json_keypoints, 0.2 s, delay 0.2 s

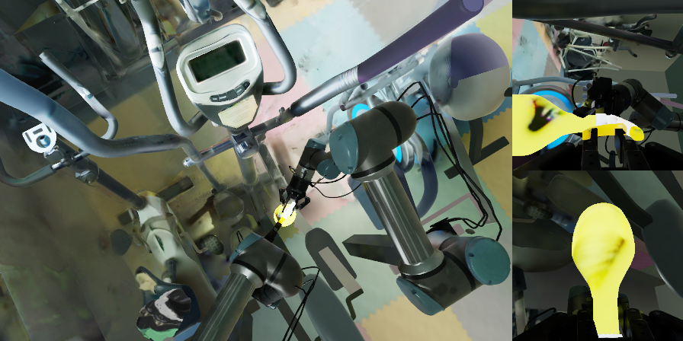R 366 -85 671, -52 70 -50, -80 -59 0, 31. L 337 -17 708, 40 -92 0, 4 2 100, 24. Camera 359 74 2074, 16 -10 -98, -52 -85 0
{"right": {"points": [428.3, -168.1, 731.2, 386.6, -69.6, 671.1, 346.0, -99.6, 671.4]}, "left": {"points": [288.7, 92.4, 708.0, 337.9, -17.0, 730.4, 336.0, -18.0, 686.5]}}

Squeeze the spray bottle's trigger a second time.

{"right": {"points": [428.4, -168.0, 731.5, 374.6, -78.7, 671.2, 358.3, -90.7, 671.3]}, "left": {"points": [294.9, 76.8, 707.8, 344.0, -32.5, 730.5, 342.2, -33.6, 686.5]}}
